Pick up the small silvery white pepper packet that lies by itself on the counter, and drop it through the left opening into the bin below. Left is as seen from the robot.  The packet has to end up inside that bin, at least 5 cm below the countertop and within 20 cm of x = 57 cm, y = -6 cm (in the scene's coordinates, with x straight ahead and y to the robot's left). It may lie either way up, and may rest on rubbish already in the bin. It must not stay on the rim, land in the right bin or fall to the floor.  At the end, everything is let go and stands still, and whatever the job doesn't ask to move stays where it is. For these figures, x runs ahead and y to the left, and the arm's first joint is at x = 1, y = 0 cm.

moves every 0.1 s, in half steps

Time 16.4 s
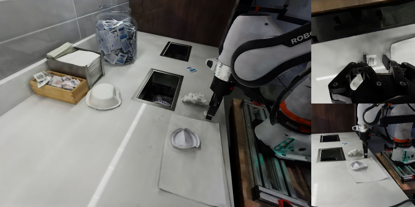C542 R564602352502600497454498411046e631465289

hold
R502502504
R502504507
R501508508
R501510511
R501514511
R501516511
R498518512
R498520512
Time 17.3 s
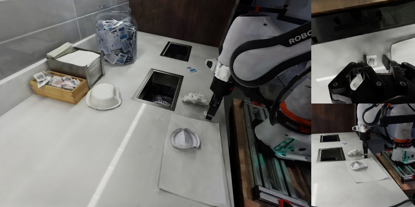C542 R565603352502600497453498412046e630465290

R499520510e464492514
R499524510
R502524510
R501528511e462490517
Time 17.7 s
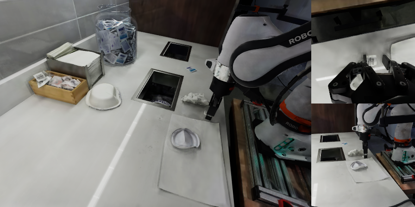C542 R564603351503600497453498412046e630465290

R501530511e462490517
R500500500500500500500
R500500500
R504498498
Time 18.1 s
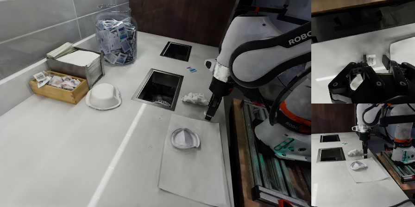C542 R564603351503600497453499412046e630465290

R504498498
hold
R504498501
R505500504
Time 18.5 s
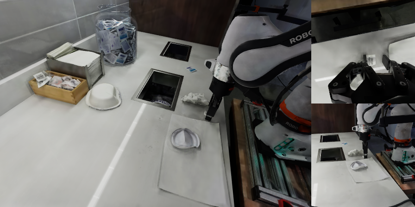C542 R564603351503600496453498412046e630465290

R505500504
R505500504
R505500504
R505500504
R505500504
R505500504
R505500504501500498495
R505500504501500498495e501514483
R503500503500500500495e501516480
R502500504
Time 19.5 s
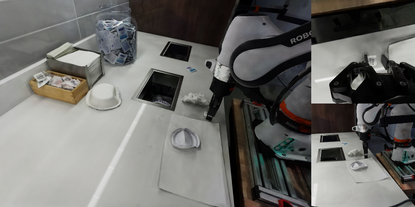C542 R564603350504600496453498412040e631465289

R500500506
R500502506
R499504504
R499504504
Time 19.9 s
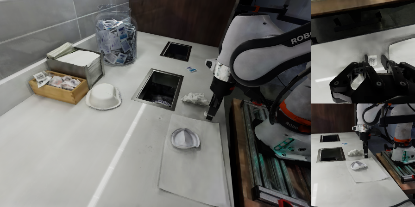C542 R565602351504600496453498412039e631466288

R497504503502500501494e495518478
R497504503502500501494e495520475
R496504505502500501494
R496504505
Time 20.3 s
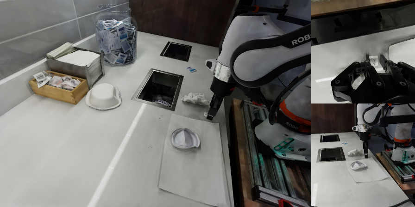C542 R565602350504600496453499412032e631467287

R495504506
R496504505
R495504503500500503495e490518478
R495504503500500503495e491520477
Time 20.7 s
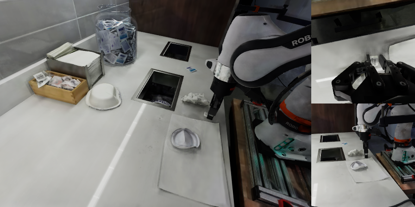C542 R565602350504600497453499412030e632467287

R496504505500500503493
R495504506
R495504506
R495506506
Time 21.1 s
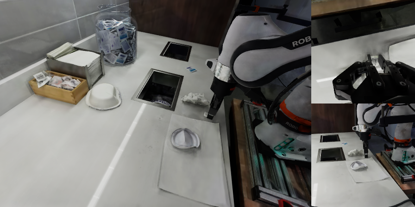C542 R565602351504600497453499412025e632468285

R493506505
R495506503
R495506503
R495504503
R495504503
R495506503500498503496
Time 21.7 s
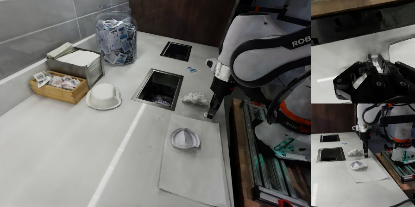C542 R565602351504600497452499412022e632469285

R496508502499498502495
R496508502
R496508502
R496508502
R496508502
R496508502
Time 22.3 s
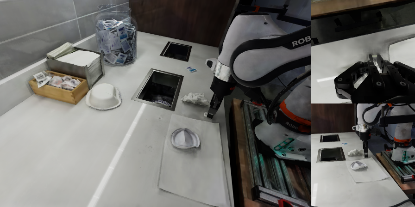C542 R565602351504600497452499412018e632469285

R496508502
R496508502
R496508502
R496508502
R496508502
R496508502
R496508502
R496508502
R496508502
R496508502
R496508502
R496508502
R496508502
R490508502
R486506504
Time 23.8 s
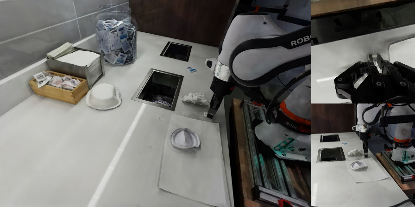C542 R565602351504600497453499412018e632469284

R476506506500496503500
R468506507
R461506506
R452508507499496504500e448498506
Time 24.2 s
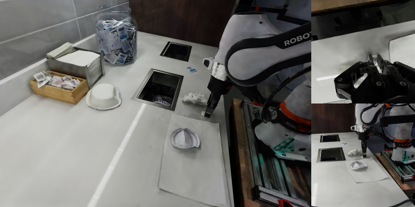C542 R562602352504600498453500411018e628470284

R448512506500496506500e443494512
R446516505499496504500
R445516503498496506500
R445516503498496506500
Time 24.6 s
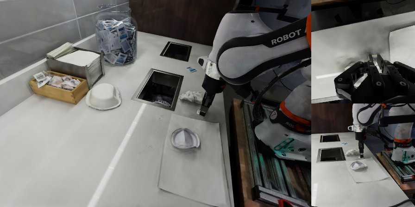C542 R558602353504600498454500411018e623471283

R441516502499496507500e440486528
R434516504499496507500
R431516504499496507500e435486531
R427518506501496508500
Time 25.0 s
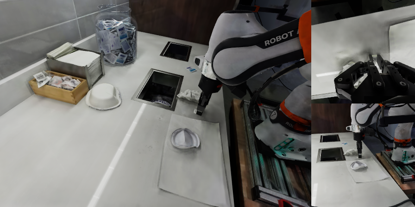C542 R554602354503600500455501411018e620471283

R439514501496496507500
R453512497496496507500
R464510493496496507500
R467504493498496506500
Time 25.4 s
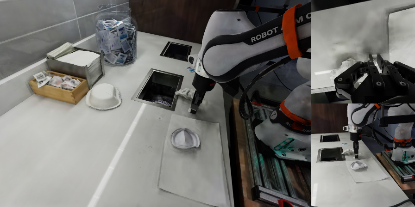C542 R549602356502600499456501410018e616471284

R467502493498496506500
R470504495498498506500
R476506498
R479510500
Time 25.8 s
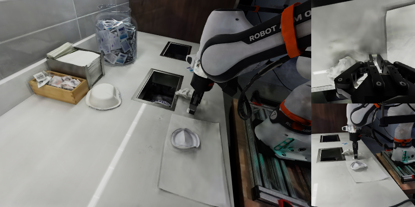C542 R547602355502600499456500410018e615471285

R482514500
R500500500500500500500
hold
R500498500
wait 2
Re503500500
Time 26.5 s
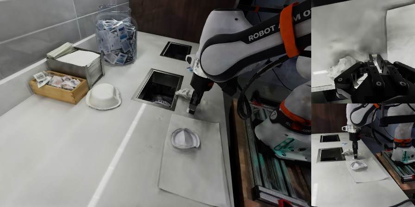C542 R547602355502600499456500410018e615471285

Re503500500
hold
R493498496
R485502496
R474506497
R464508499
R466512500
R465512502
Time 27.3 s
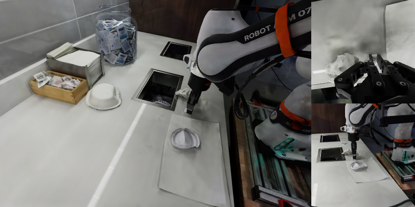C542 R544602355502600499456500410018e613471285

R469510500
R469506500
R473504498
R473508498
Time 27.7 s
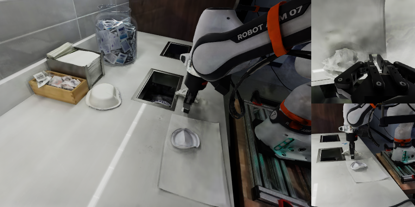C542 R542602356501600499456500410018e610472285

R472510500
R476510501
R480510499
R485512496
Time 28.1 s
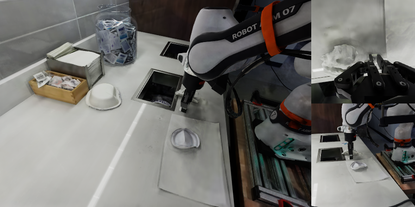C542 R539602356501600499456500410018e608472286

R490512494
R490512494
R500500500500500500500
hold
R500498500
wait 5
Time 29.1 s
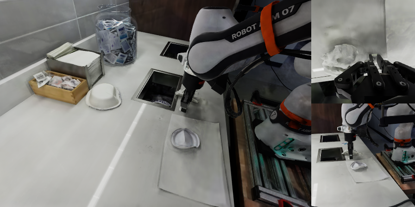C542 R539602357501600500457500410018e608472286

hold
hold
hold
R500486497
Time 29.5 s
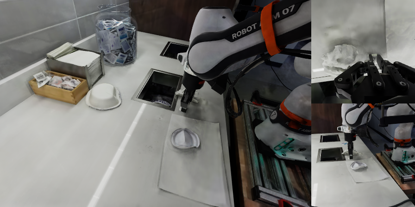C542 R540602357502600500456500410018e609472286

R498472499
R500448497500500500525
R501432496500500500525
R503446497500500500523
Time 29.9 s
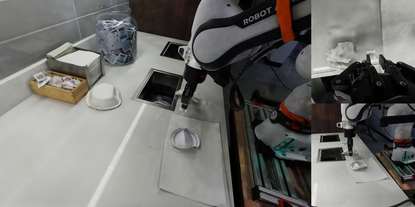C542 R539595356501600498456499410034e613470286

R503468500501500498514
R506486502504500498505
R506496505
R506496505
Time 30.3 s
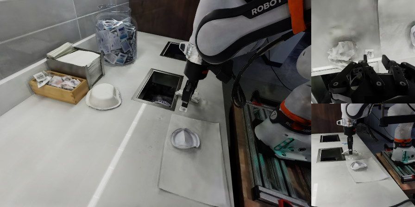C542 R539592356500600498456498410044e615469286

R506496505
R505496504
R505496504
R503496505
R502496504
R502496504
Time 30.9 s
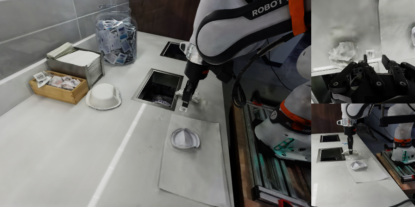C542 R539592356501600499456499410043e616470285

R502496504
hold
hold
hold
hold
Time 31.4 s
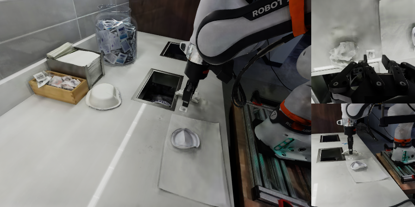C542 R540592356501600499456500410043e616471285

hold
hold
hold
R497500497e503482521
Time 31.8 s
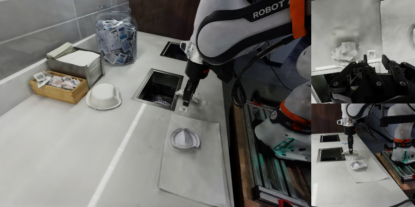C542 R540592357502600500456501410043e616471284

R495502496e505460546
R497502497e509442570
R494504498e511426596
R495508496495500503500e511418614
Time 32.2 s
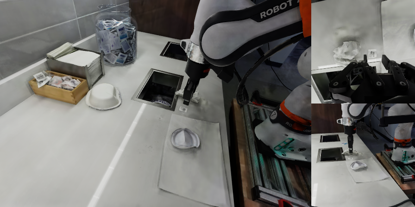C542 R540590357503600503456504410043e618469286

R495512493492500504500e508416627
R495514490489500504500e506418636
R493516489489500504500e505424640
R492518488492500504500e505432640
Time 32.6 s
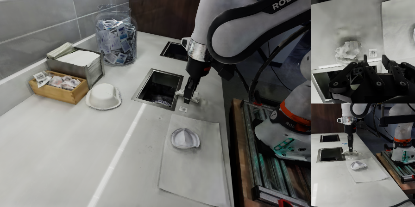C542 R540589358503600503456504410043e621460300

R492520488492498504500e503440642
R492522488492498504500e502450640
R493524486492498504500e500458639
R492526488493500502500e497466636
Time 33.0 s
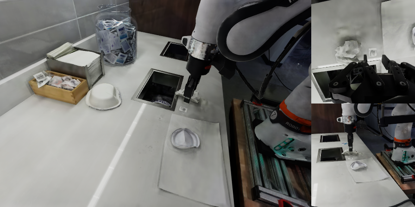C542 R540588358502600502456503410043e625453314

R493528489493500502500
R493530489494500500500
R495530490
R494524495
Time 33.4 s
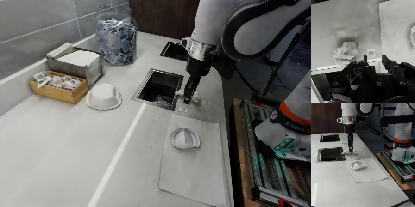C542 R540589357502600500455501410043e626451323

R494522498
R493520499
R493520499
R493520499
R493520499
R494520500
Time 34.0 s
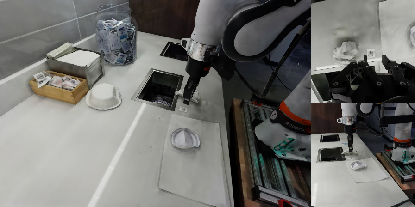C542 R540590357502600500456501410043e625451324

R496518499
R498514499
R498510499
R498506499
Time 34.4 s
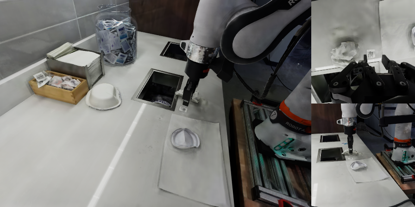C542 R540591356502600500456500410043e624451325

R498506499
R497504500
R497504500
R499504502
R497504500
R497504500
R497504500
R497504500
R497504500
R498504499
R500504500
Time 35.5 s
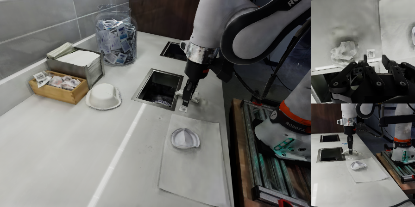C542 R539591356501600500456500410043e623451326

hold
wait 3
R500506500
R499512502499498502500
R499516502
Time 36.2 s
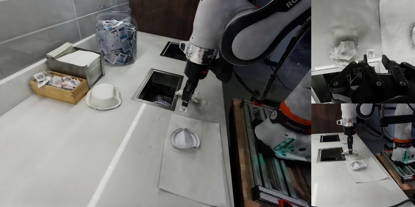C542 R539592357501600500456500410043e623450327

R500520503
R500520503499496502500
R500520506
R500520506
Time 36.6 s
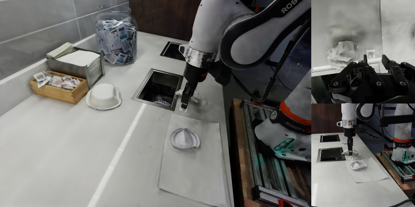C542 R539595356500600499457499410043e620450329

R501520508499496502500
R501518508
R499518510
R501520511500496500500
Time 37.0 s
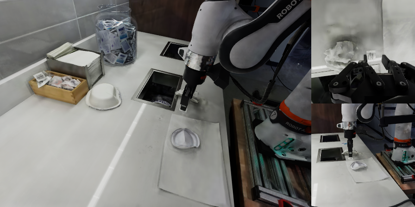C542 R538597356499600499458499409043e618451332

R501518511
R501520508
R502520507
R500516506
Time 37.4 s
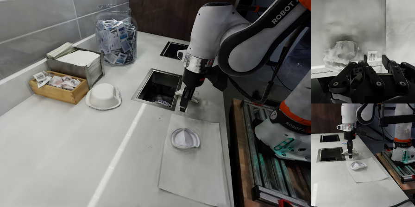C542 R538600357499600499460499409043e616451334

R502516504
R502516504
R500516503
R500514503
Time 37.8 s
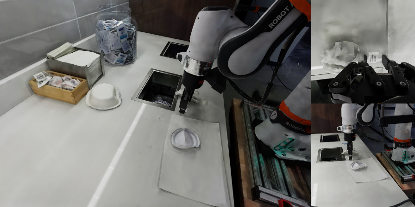C542 R539602357499600499460499409043e614451337

R500512503
R500512503
R500500500
hold
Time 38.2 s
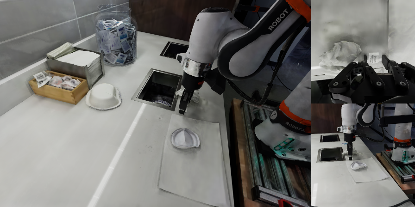C542 R538603357499600499460499409043e613451338

hold
hold
hold
hold
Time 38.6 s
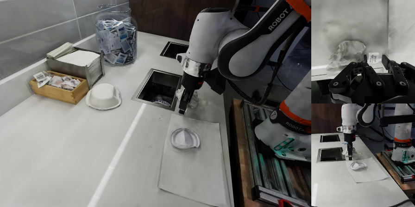C542 R538603357499600499460499409043e613451338

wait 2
R500502500
R500502500498500499494
R500502500498500499494
R501504498498500499493
R501504496
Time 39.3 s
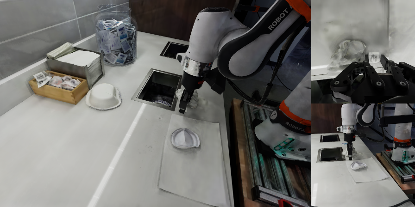C542 R538603358499600499459499409037e613451338

R501504496498500499495
R501506496
R501506496498500499494
R503502497
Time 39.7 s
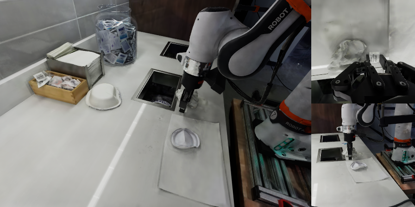C542 R538603358499600500459499409030e613451337

R504504495498498499493
R504504495
R504504495498498499472
R502504494497498497474
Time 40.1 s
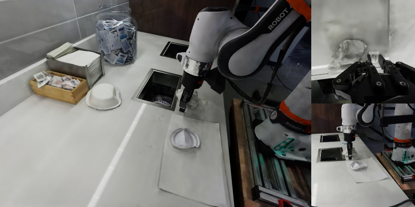C542 R538602358499600500459499409026e613451337

R502504494497498497474
R502504494497498497474
R502504494
R502504494
R502504494
R502504494
R502504494
R502484494
R502464494
R496434499
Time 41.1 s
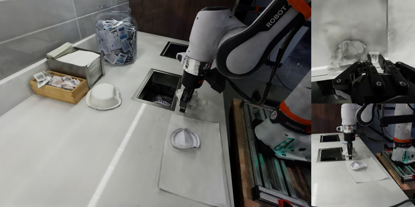C542 R538602357500600497459497409026e614451336

R486406504
R487414510
R494434508506498502490
R503460505
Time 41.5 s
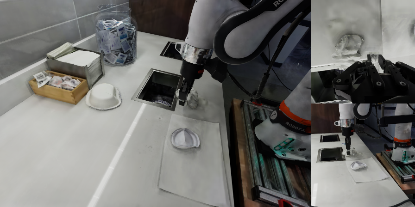C542 R536593358499600497459497409026e619450331

R507476504
R512484505
R512486505
R512486505
R510486503
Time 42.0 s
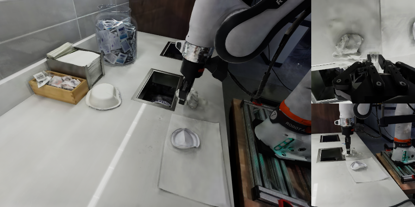C542 R535592358499600498459497409026e620450330

R510486503
R509486502
R509488502
R509490502
